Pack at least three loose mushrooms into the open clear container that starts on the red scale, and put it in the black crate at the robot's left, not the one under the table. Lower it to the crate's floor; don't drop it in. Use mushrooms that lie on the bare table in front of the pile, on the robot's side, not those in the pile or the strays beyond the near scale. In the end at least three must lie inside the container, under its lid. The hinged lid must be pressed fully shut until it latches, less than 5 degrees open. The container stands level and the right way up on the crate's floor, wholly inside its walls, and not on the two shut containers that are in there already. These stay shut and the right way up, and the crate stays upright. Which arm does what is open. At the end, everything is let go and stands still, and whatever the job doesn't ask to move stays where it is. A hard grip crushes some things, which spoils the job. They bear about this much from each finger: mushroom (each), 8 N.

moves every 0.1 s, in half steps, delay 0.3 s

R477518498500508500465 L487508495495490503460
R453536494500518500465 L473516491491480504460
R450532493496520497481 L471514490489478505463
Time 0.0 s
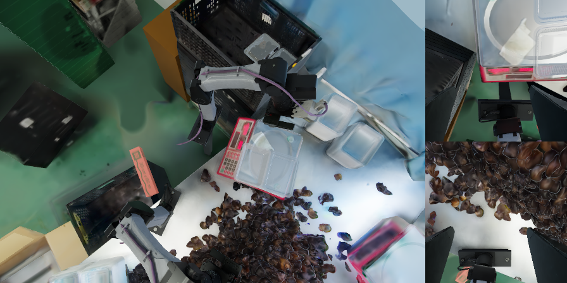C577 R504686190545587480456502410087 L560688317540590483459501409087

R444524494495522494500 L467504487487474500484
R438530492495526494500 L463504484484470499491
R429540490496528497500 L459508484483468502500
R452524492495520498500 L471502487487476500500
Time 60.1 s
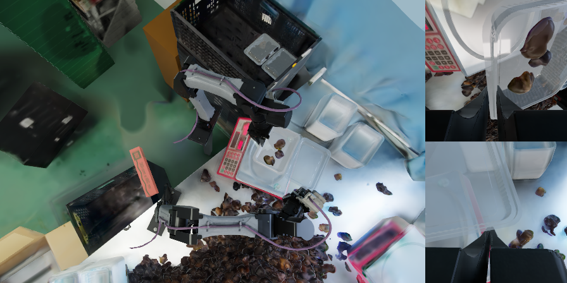C577 R584701255565527571574501432000 L547698295536591480579458454008

R492416515
R477424525
R466426535
R448434543
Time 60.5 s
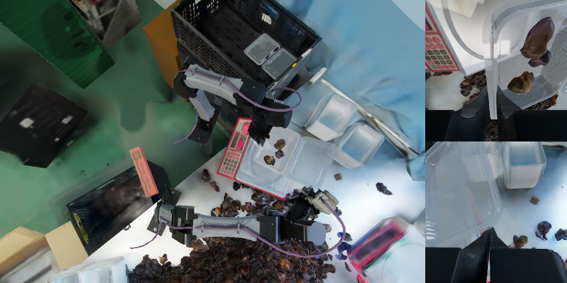C577 R585686255566527571573501432000 L547698295536591480579458455008

R432422549
R418418551501504493500
R412434552502504495500
R433472537
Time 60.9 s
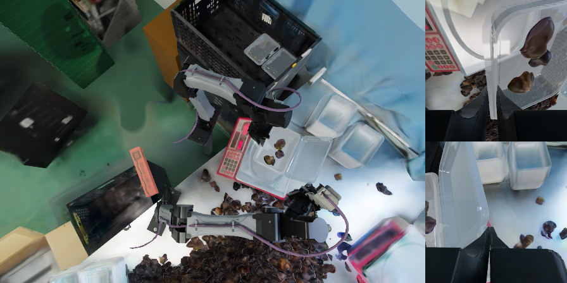C577 R580679259565529571573503432000 L547698295536591480579458455008

R442504535501506506500
R440524536500508509500
R449524532500506509500
R442518533502506504500
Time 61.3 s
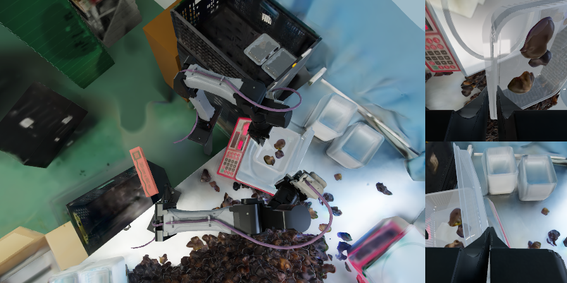C577 R568666266565525572574499433000 L547698295536591480579458454008

R436524533501508502500
R446528526500506504500
R462498501500506504500
R478474473502508504500
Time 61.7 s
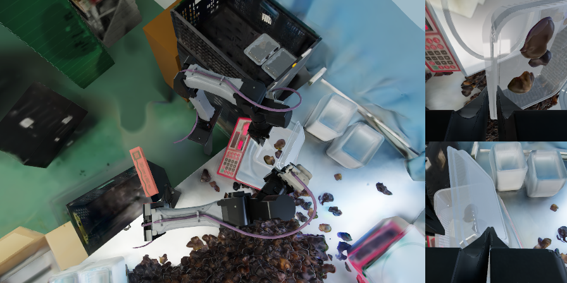C577 R559669272565526571574500433000 L547698295536591480579458454008

R477466453502508504500
R481448443502506495500
R478448446501502493500
R475454463501498493500
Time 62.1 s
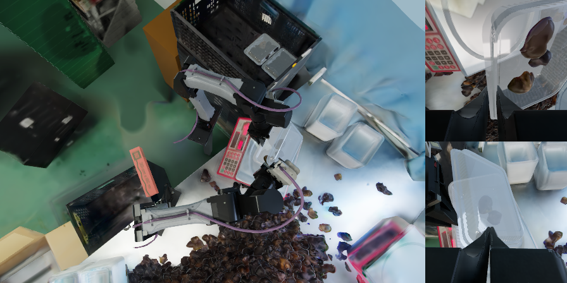C577 R553671273564529571574503432000 L547698295536591480579458454008

R478460473500498491500
R480466477500498491500
R481470478501498493500
R480472483501498493500
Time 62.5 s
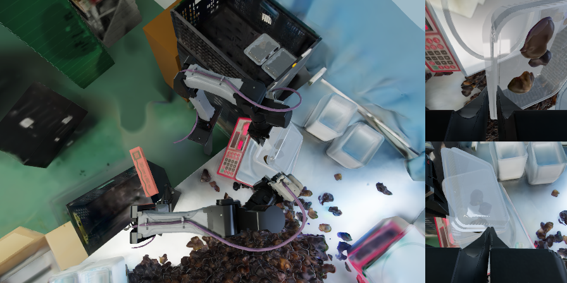C577 R552666264566530569571504430000 L547698295536591480579458454008

R481472485501498493500
R482474486499498494500
R481472485499498494500
R483474488499498494500
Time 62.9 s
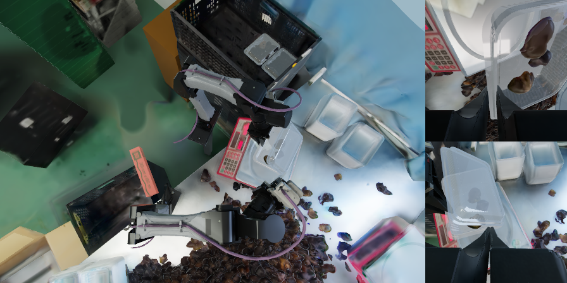C577 R551664260566529569572504430000 L547698295536591480579458454008

R488480493499500494500
R490486498
R491488500
R491488500
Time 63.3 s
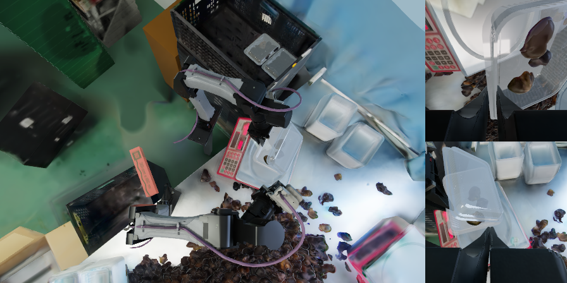C577 R550662258566529570572503431000 L547698295536591480579458454008

R491488500
R491488500
R493492499
hold
R502504499
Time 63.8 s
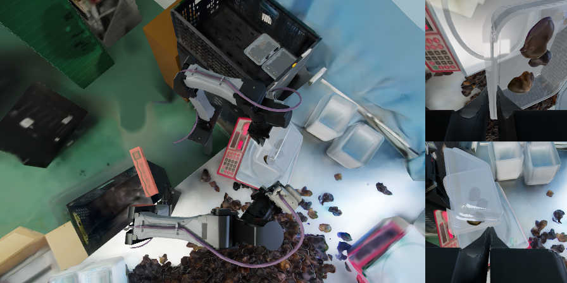C577 R549661258566528570572502431000 L547698295536591480579458454008

R504508498
R504508498
R504508498
R504508498
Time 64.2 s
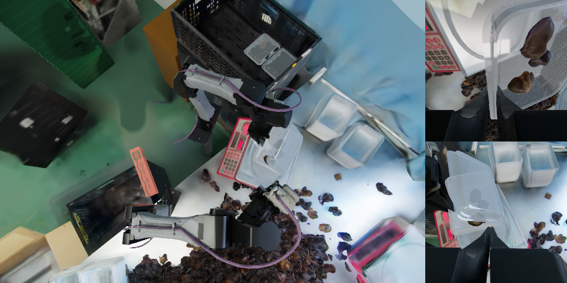C577 R548659258567527570572501431000 L547698295536591480579458454008

R504508498
R504508498
R504508498
R504508498 L503500501
R502508499 L511500508500498500493
R503506501 L520498519500494500493
R503504501 L534494532500488500493
L544490545502484499493
L554484556501482497493
L558482569501480497493
L561482584501478497493
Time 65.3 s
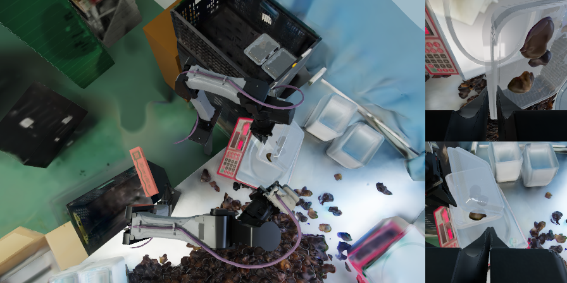C577 R548660258567527570572501431000 L549698297535592481581460458008

L562482599501476497493
L560482613501474497493
L553482627501472497493
L543484639501472497493
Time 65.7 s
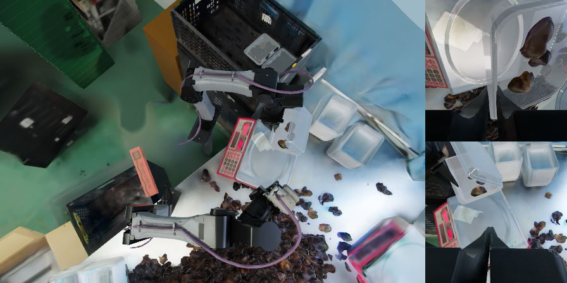C577 R548660258567527570572501431000 L560697311537592489588462473008

L534484651501470497493
L521484661501470497493
L506486671503470496493
L488488675503470496493
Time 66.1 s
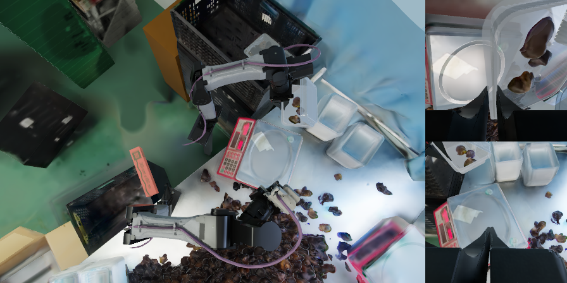C577 R549660258566527570572501431000 L569696334537593497592463493008

L471490677503470496493
L452492675503470496493
L435494672502470495493
L417494663504470494493
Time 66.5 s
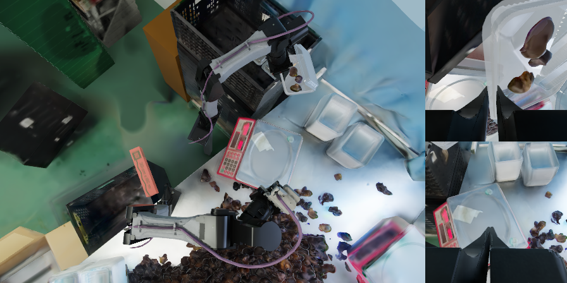C577 R549660258567527569572501431000 L570696361537593505592463513008

L405494651505472496493
L394494639505474496493
L388496626505476496493
L383498611505476496493
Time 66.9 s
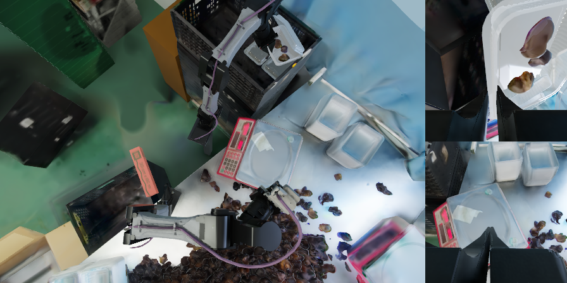C577 R549660258567527569572501430000 L559696392535593513586463535008

L384500595505478496493
L389498579506482495493
L397498563507484496493
L408498549505488497493
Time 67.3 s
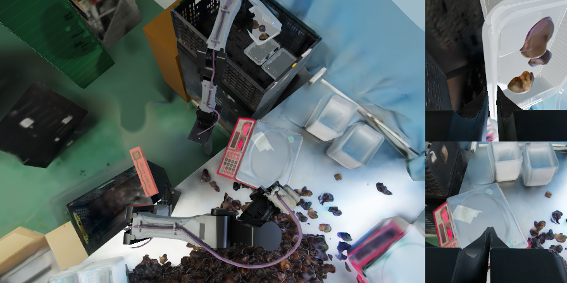C577 R549660258567527569572501430000 L539697415532593520576462553008

L425496539505492497493
L443496528505494497493
L464496518
L483492511
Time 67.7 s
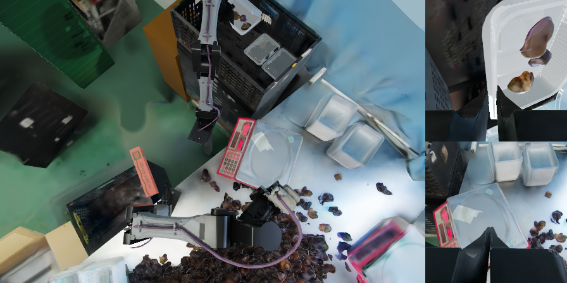C577 R549660258567527569572501430000 L518698427529592526567461563008

L493492508
L496494506
L496494506
L496494506
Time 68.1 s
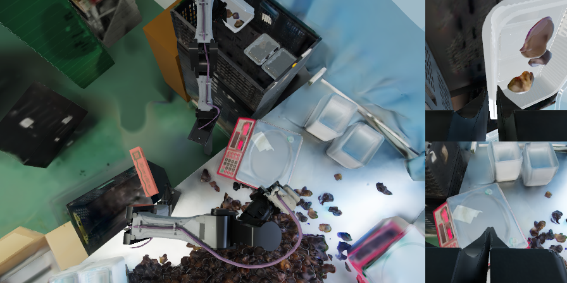C577 R549660258567527569572501430000 L512698430529592528565460565008

L496494506
L497496504
hold
hold
